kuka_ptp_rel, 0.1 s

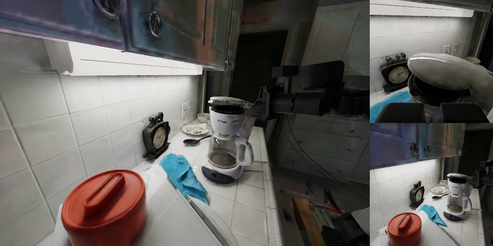R joints 2 68 83 -26 35 4, 347 -84 316, 82 -55 -15, -55 -83 3, 0. Camera 354 443 451, 39 -85 -34, -91 -42 2

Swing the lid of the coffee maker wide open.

PTP_REL {A1 -1.64, A2 1.13, A3 0.48, A4 1.64, A5 -1.49, A6 -0.52}
